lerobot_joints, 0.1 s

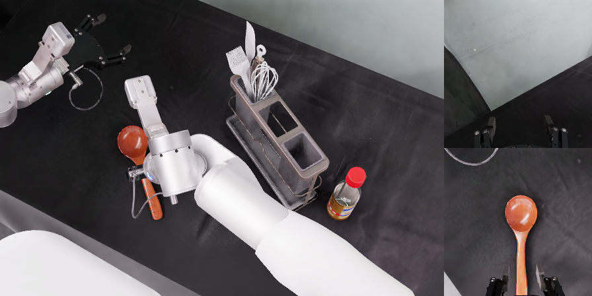R joints 66 -1 -87 -77 111 48 -45, 374 199 74, 19 42 -89, 75 -64 -14, 39. L joints -4 52 12 -81 -30 -10 -13, 561 387 142, 95 -28 -14, -31 -89 -33, 71. Camera 69 -120 1003, 39 21 -89, 47 -88 0
{"right_j1.pos": 66.1, "right_j2.pos": -1.2, "right_j3.pos": -86.8, "right_j4.pos": -77.1, "right_j5.pos": 110.8, "right_j6.pos": 48.5, "right_j7.pos": -45.5, "right_grip.pos": 56, "left_j1.pos": -3.8, "left_j2.pos": 52.0, "left_j3.pos": 12.1, "left_j4.pos": -81.2, "left_j5.pos": -30.0, "left_j6.pos": -10.4, "left_j7.pos": -13.4, "left_grip.pos": 100}

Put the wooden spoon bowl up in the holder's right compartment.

{"right_j1.pos": 64.9, "right_j2.pos": -3.8, "right_j3.pos": -88.3, "right_j4.pos": -72.1, "right_j5.pos": 107.1, "right_j6.pos": 47.2, "right_j7.pos": -41.5, "right_grip.pos": 39, "left_j1.pos": -3.8, "left_j2.pos": 52.0, "left_j3.pos": 12.1, "left_j4.pos": -81.2, "left_j5.pos": -30.0, "left_j6.pos": -10.4, "left_j7.pos": -13.4, "left_grip.pos": 100}
